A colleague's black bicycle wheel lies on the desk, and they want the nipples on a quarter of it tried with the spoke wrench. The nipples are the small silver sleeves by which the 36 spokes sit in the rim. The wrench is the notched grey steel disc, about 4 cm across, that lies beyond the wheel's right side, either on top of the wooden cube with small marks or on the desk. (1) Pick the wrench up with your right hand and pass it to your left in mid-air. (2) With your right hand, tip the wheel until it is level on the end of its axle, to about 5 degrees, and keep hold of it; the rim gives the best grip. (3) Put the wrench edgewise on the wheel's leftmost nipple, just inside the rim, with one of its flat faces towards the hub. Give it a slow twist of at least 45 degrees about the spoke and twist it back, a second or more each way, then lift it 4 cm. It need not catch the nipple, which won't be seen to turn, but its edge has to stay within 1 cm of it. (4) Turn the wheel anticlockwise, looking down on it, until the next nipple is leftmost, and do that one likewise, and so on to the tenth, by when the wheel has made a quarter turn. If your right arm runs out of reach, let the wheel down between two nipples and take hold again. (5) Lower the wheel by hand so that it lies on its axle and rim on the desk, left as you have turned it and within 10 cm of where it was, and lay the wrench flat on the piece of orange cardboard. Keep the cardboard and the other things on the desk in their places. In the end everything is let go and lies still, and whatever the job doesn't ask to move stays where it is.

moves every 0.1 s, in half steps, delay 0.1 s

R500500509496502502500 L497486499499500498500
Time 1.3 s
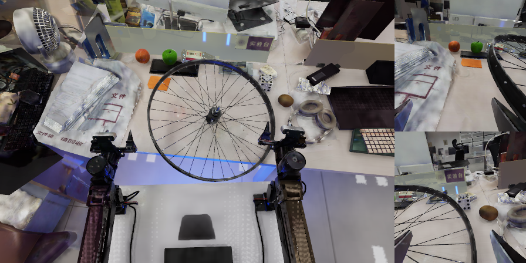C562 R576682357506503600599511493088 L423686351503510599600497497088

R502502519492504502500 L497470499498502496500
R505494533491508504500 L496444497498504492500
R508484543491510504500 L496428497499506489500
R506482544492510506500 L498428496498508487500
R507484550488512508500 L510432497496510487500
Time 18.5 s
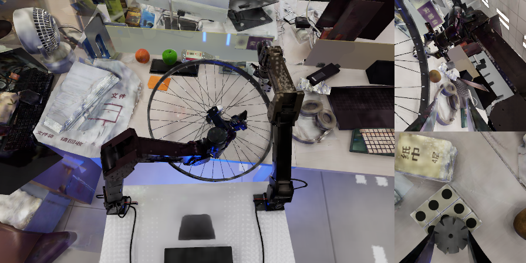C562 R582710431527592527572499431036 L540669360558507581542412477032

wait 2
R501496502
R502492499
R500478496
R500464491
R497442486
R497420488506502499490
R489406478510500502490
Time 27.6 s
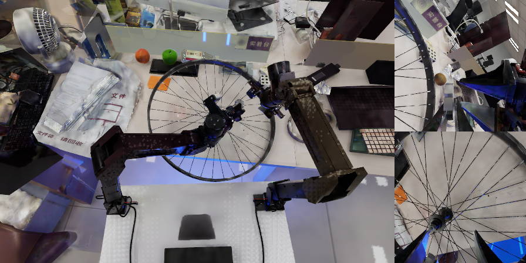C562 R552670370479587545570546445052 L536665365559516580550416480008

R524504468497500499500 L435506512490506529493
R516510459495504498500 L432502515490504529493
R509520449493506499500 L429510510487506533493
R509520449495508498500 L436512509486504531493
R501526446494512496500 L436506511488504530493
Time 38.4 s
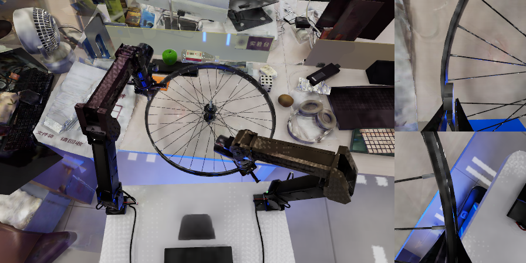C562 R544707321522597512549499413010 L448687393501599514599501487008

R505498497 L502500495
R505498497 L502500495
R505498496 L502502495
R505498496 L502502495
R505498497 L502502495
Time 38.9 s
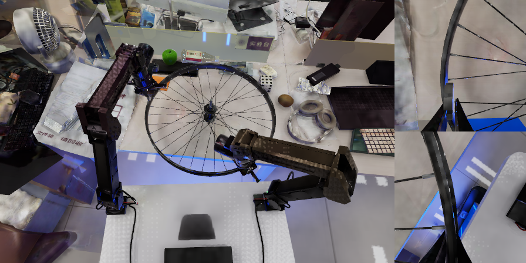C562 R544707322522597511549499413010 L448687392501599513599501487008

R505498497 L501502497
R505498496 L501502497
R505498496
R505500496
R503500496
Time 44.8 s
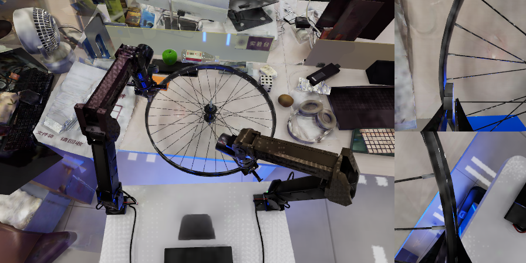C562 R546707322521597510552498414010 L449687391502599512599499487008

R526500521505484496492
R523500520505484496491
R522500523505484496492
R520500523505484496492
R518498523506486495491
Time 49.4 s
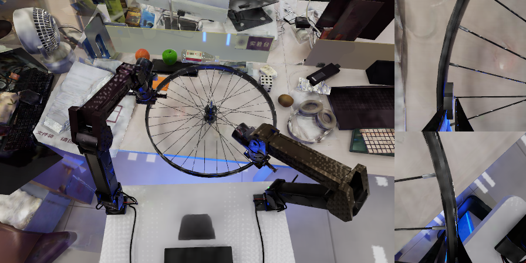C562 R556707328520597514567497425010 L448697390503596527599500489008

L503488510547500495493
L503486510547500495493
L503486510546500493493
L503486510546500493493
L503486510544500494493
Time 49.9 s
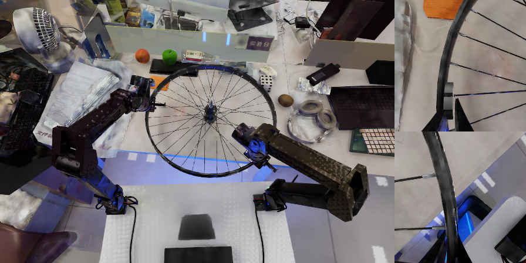C562 R556707328520597514567497425010 L448697387506583556599500489008

L502486508545500496493
L502484508543500497493
L502484508540500496493
L502486508536500496493
L502488508534500497493
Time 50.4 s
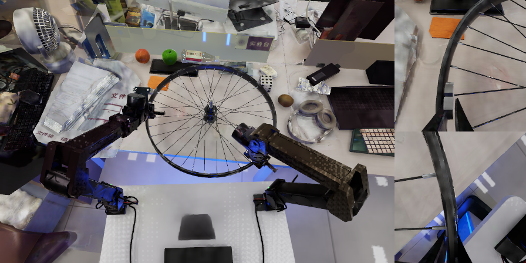C562 R556707328520597514567497425010 L447697386509564576599500489008

L503490505526500498493
L502492504519500498493
L501498502504500500493
L500506500489500501493
L500506500479500503493
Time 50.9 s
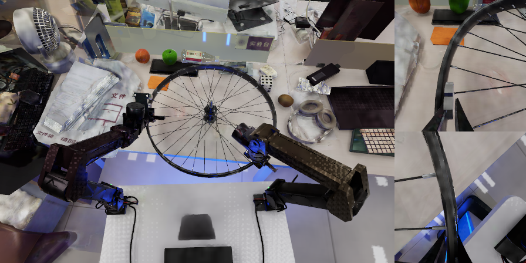C562 R556707328520597514567497425010 L447698384509556582599500489008

L501504502474500502493
L502504504470500501493
L502504504468500502493
L502504504463500502493
L502504504462500503493
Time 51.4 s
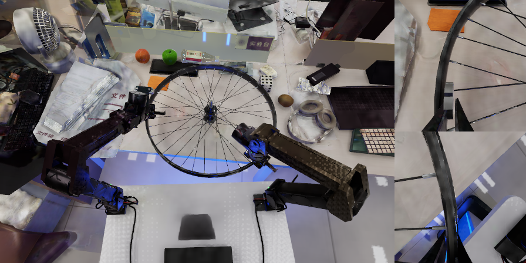C562 R556707328520597514567497425010 L448698385507573568599500489008

L502504504462500503493
L501506502460502504493
L499506503459500502493
L501506502459500502493
L501508502457500503493
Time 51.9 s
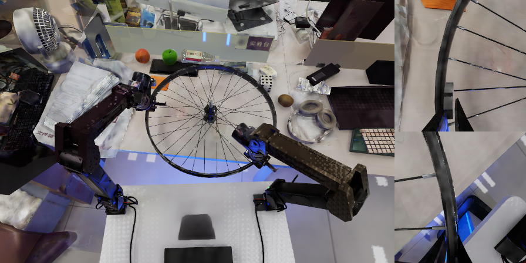C562 R556707328520597514567497425010 L448697387504590543599500489008

L500508500457500503493
L500508500457500503493
L500508500459500502493
L501508502468502502493
L500506500474502502493
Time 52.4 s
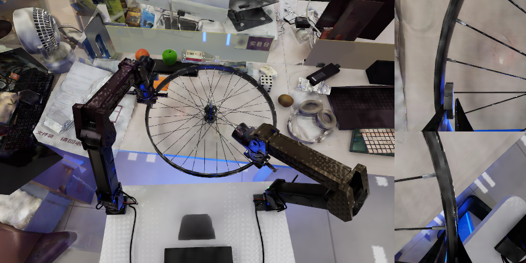C562 R556707328520597514567497425010 L448697389501599514599500490008

L504486498487502500493
L505470493496500500493
L505446493505500497493
L504434494510500497493
L505444496510500497493
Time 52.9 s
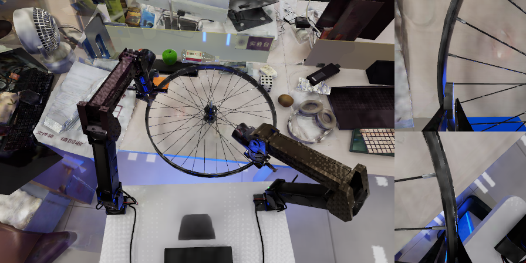C562 R556707328520597514567497425010 L449690389500600509599500489008

R513502514500492500491 L501474497
R526502525500486500491
R529502528502480499491
R520502519503486496491
R515502517501488497491
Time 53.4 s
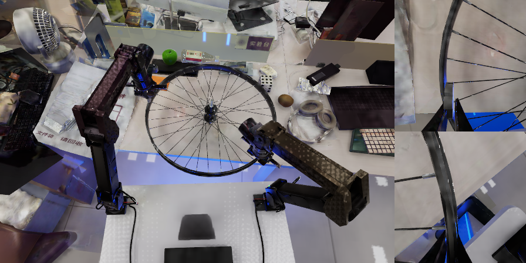C562 R560707332518597514571497430010 L449685388501599512599500489008

R514502515499490498491
R512502512498490501491
R512504510498490501491
R511504508497490499491
R510504506497490499491
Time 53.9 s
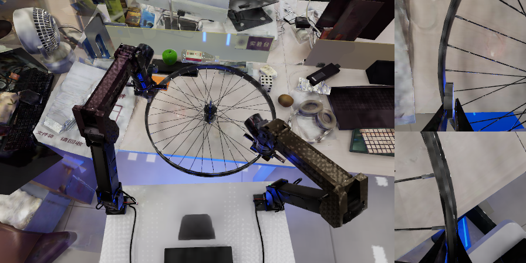C562 R563707336518597517576497435010 L449684388501599512599500489008

R510504506496490500491
R505504502496494500491
R502504495
R500504491
R500506491
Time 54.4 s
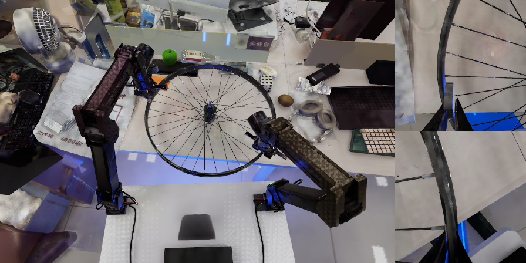C562 R565706338518597518579497439010 L449685389501599512599500489008

R498506492
R498504492
R498504492
R500504491
R500504491
R497504490
R498504492
R498504492
R498504492
R498504492
R498504492 L499528507
R498504492 L495558513497498499493
R498504492 L495576518497496499493
R498504492 L498548514
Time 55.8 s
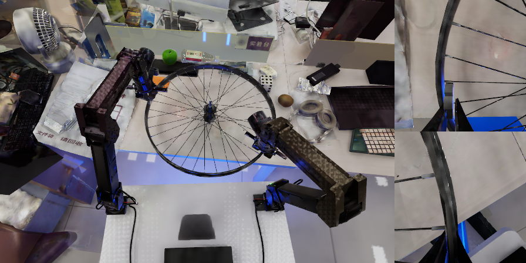C562 R565706338518597518579497439010 L448692389501599510600500490008

R498504492 L498528510499500498493
R498504492 L496524506497500499493
R498504492 L498518505508500498493
R498504492 L501508506519500498493
R498504492 L502492508533500495493
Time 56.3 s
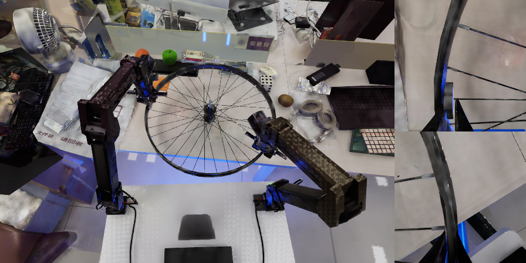C562 R565706338518597518579497439010 L447699391501599511600500491008

R498506492 L502486508540500496493
R497506490 L500486504545500496493
R497504490 L500484504547500497493
R500504491 L501484506547500497493
R500504491 L501484506547500497493
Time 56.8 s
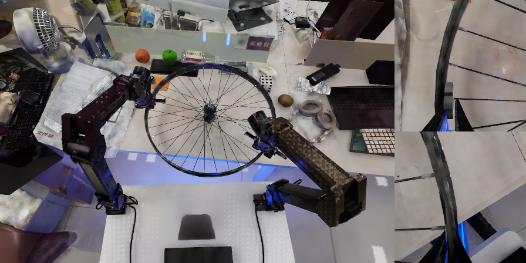C562 R565706338518597518579497439010 L447699389504593536600499491008

R498504492 L503484505545500496493
R498504492 L501482506545500496493
R501502493 L501482506545500496493
R501502493 L502482504545498496493
R501502493 L502484504543498497493
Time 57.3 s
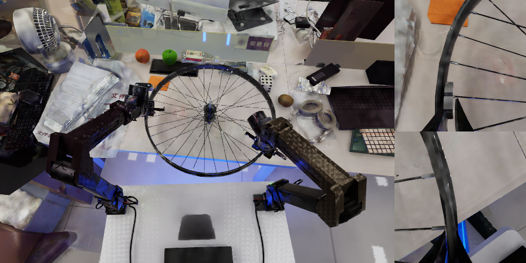C562 R565707338517597517579497438010 L447699386507576565600500490008

R502502495 L502484504542500495493
R500502496 L502486504538500495493
R500502496 L501488502532500498493
R500502496 L502492499524500499493
R500502496 L500496496517500498493
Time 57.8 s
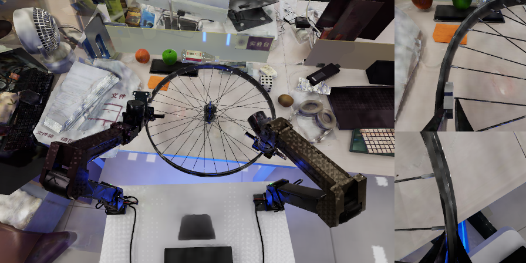C562 R565707338517597517579497438010 L446699385508557582600500491008

R500502496 L501504493502500499493
R500500496 L500512491487500502493
R500500496 L500514491475500503493
R500502496 L501514493470500501493
R500500496 L501512493465502501493
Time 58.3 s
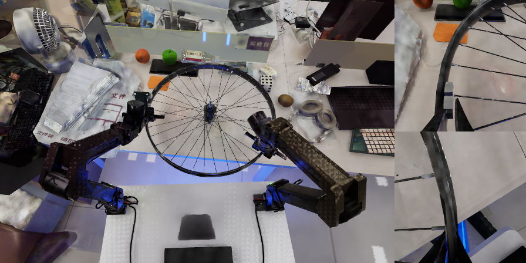C562 R565707338517597517579497438010 L446699385507560580600501491008

L502512495463502502493
L502510495461502501493
L502510495461500501493
L502510495459500502493
L503508496459500502493
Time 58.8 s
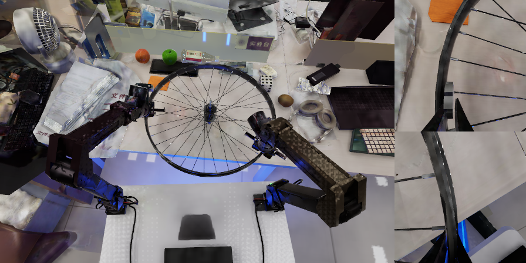C562 R564707338517597517579497438010 L447698386505580560600501491008

L502508495456500501493
L502508495456500501493
L502506495456500501493
L502506495456500501493
L503506496459500502493
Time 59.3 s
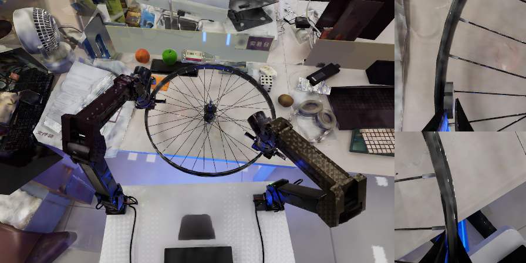C562 R564707338517597517579497438010 L447698388502595531600501491008

L501506497459502502493
L502506499467502501493
L501504497473500500493
L504486494487500500493
L505468488497500499493
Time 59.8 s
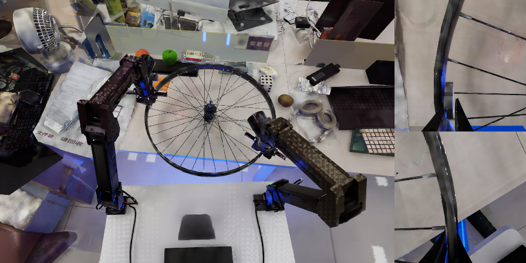C562 R564707338516597517579497439010 L447698389500600507600500491008

L505442488508500498493
L506426490513500498493
L505440493511500499493
R513500518500492500491 L502472495
R522500532501486502491 L500494496
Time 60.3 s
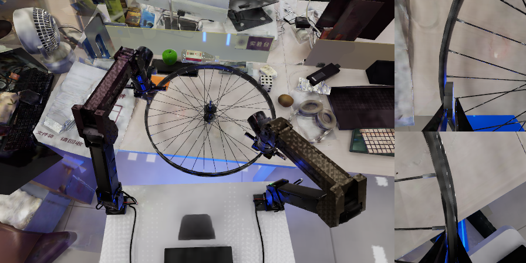C562 R564707338516597516579497439010 L448687388501599512600500491008

R525498537504482498491 L501496497
R518496529505486496491
R515496526505490496491
R512498525504492498491
R512498525504492498491
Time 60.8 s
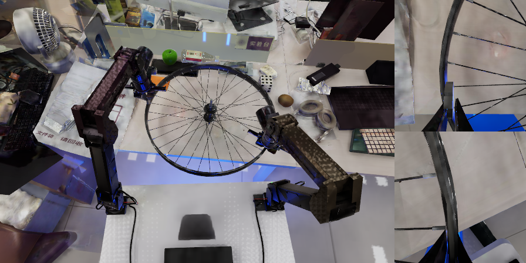C562 R568707343513598517585497447010 L448687388501599512600500491008

R511498523504492498491
R511498522505492497491
R509498522505494497491
R509498522504494498491
R507496519504496500491
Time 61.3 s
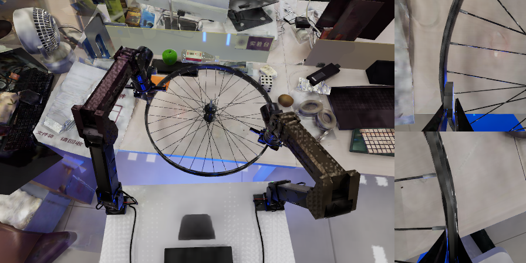C562 R570707346513598517587497452010 L448687388501599512600500491008

R504496513
R501496511
R500496509
R500496509
R500498509
R502498508
R502498508
R500498509
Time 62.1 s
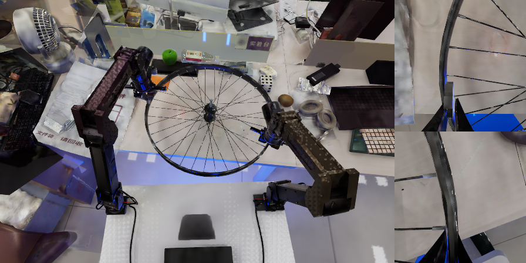C562 R571707347512598518589497454010 L448687388501599512600500491008

R501498506
R501498506
R501498506
R501498506
R501498506
R501498506
R500498504
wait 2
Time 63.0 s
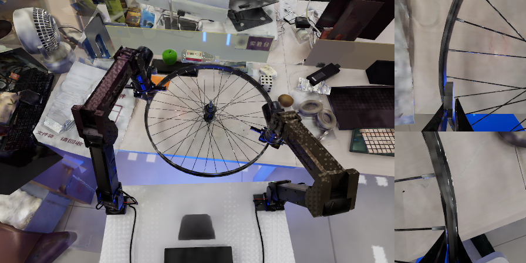C562 R571707348513597519588498453010 L448687388501599512600500491008

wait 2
L501528511497502499493
L502554521496502500493
L500562522495502498493
L496554515493502499493
L497526512507500496493
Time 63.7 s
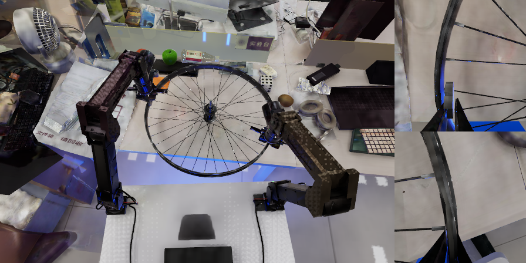C562 R571707348513597519588498453010 L448694390501600510600500491008

L501512511519502498493
L500498509531502496493
L500490509540500496493
L501490506545500496493
L502492508546500498493
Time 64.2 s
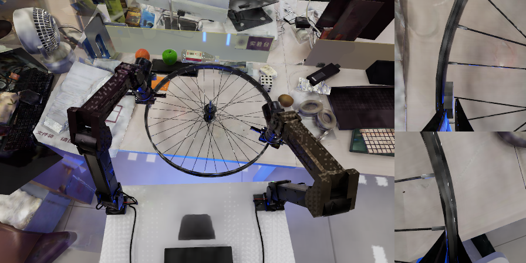C562 R571707348513597519588498453010 L447696389503596527600499490008

L502492508545500496493
L502492508545500496493
L501490506545500496493
L503490505545500496493
L503490505544500494493
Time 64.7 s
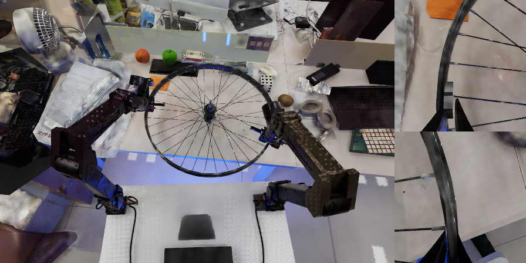C562 R571707348513597519588498453010 L447696387505583556600500490008

L504490507542500495493
L501488506540500496493
L503488505540500496493
L502490504537500498493
L502492504532502498493
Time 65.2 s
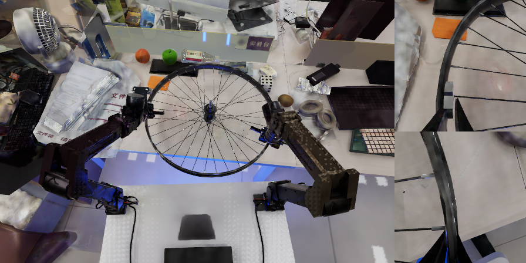C562 R571707348513597519588498453010 L447696385507565575600500491008

L500494504526500498493
L501498502519500498493
L502504499502500499493
L500510496487500502493
L501510497477500502493
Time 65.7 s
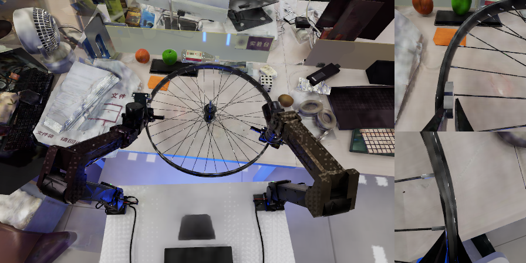C562 R571707348513597519588498453010 L447697384508554583600500490008

L502508499472502502493
L501508502470502501493
L500508500466500503493
L501508502463500502493
L501508502462500503493
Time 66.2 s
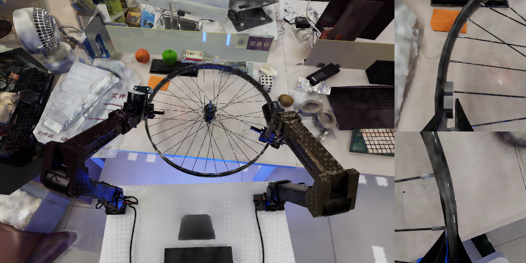C562 R571707348513597519588498453010 L447697384506573568600500490008

L500510500461502501493
L500510500459502502493
L500510500457500503493
L502510499457500503493
L501510497457500503493
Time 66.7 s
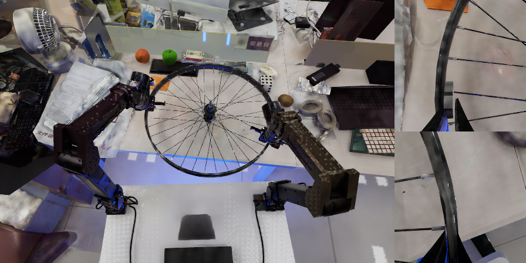C562 R571707348513597519588498453010 L447696387504590543600500490008

L498510496457500503493
L499510498457500503493
L500510500457500503493
L500512500465502501493
L499512498471502501493
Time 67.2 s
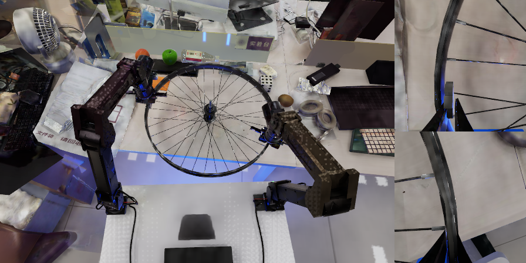C562 R571707348513597519588498453010 L448696389501599514600500491008

L501490493485502501493
L505470488496500500493
L504446489505500497493
L505436491510500497493
L504448494510500497493
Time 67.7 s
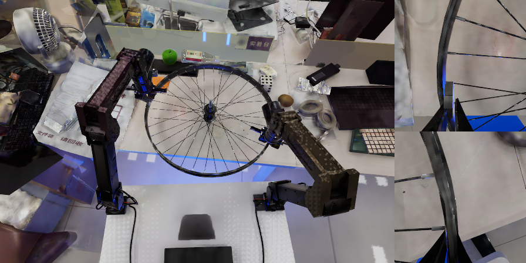C562 R571707348513597519588498453010 L448689388501600509600500491008

R509500518500492500491 L503478496
R515500531500484500491
R518500538499480498491 L500504500
R512498525501486497491 L498504501
R510500520502488499491 L500504500
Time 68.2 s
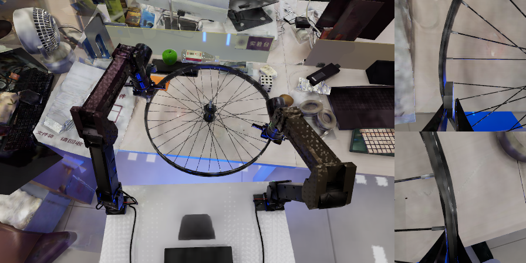C562 R573707352511598519591498459010 L448684388502599513600499491008

R508502516500490500491 L500504500
R509500518497490499491 L500504500
R508500516499490498491 L500504500
R506502513497492499491
R508502512498492501491
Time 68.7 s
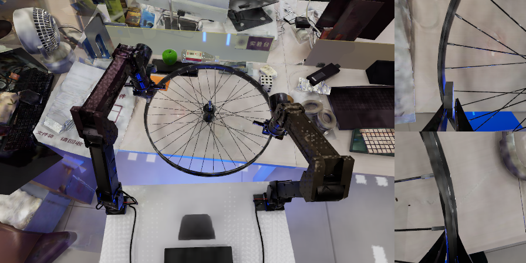C562 R575707357509598520594498466010 L448684388502599513600499491008

R508502512498492501491
R505502506499494498491
hold
hold
R503502496
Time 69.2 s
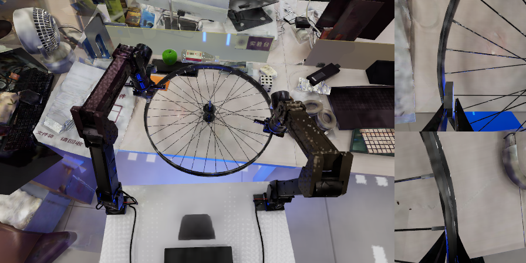C562 R576707359508598521595499469010 L448684388502599512600499491008

R503500496
R503500496
R503502496
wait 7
L498528510498500501493
L496556520
L495574527496500500493
L496544520
L495526512
L494522505497502499493
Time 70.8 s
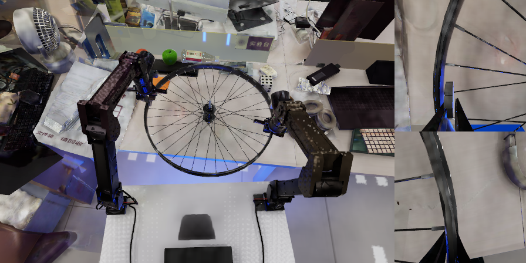C562 R576707359508597521595499469010 L447696391501600509600500492008

L496514506508502498493
L501502506519502498493
L502486508533500495493
L497478508543500497493
L498482505546500498493
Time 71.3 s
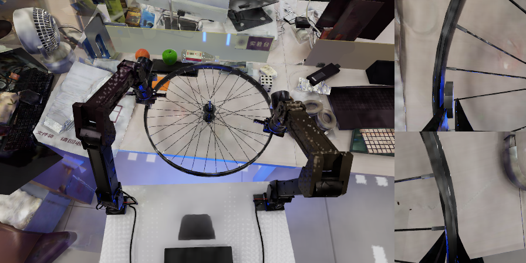C562 R576707359508597521595498469010 L447699391503598520600499491008

L501484506546500498493
L501482506545500496493
L501480506547500495493
L500480504547500495493
L501482506547500495493
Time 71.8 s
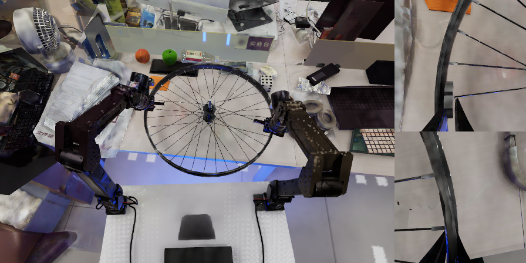C562 R576707359508597521595498469010 L446698388504588547600500491008

L502482508545500496493
L504480507545500496493
L503480505542500495493
L502482504540500496493
L502484504537500498493
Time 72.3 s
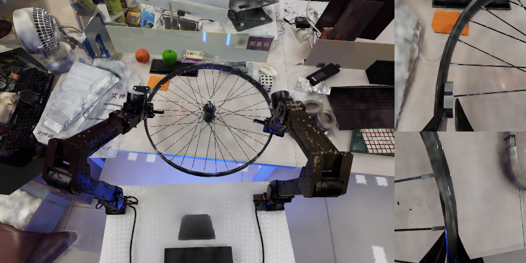C562 R576707359508597521595498470010 L446698386507568573600500491008

L502484504534502497493
L501490502525502497493
L502494499517500498493
L502502495501500502493
L501510493487502502493
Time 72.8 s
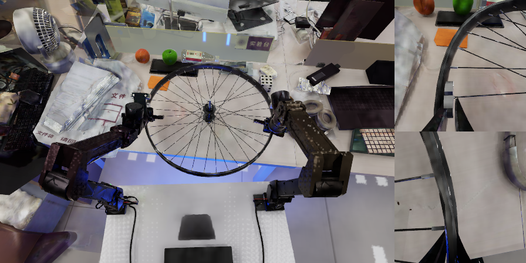C562 R576707359508597521595498470010 L446698385508554584600500491008

L501510493477502502493
L501510493470502501493
L502510495465502501493
L501508497463502502493
L501506497462502503493
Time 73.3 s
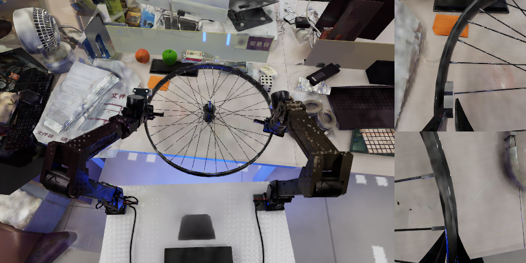C562 R576707359508597521595498470010 L446698385506568573600500491008

L501506497459502502493
L501506497459500502493
L501504497459500502493
L501502497459500502493
L500500500459500502493
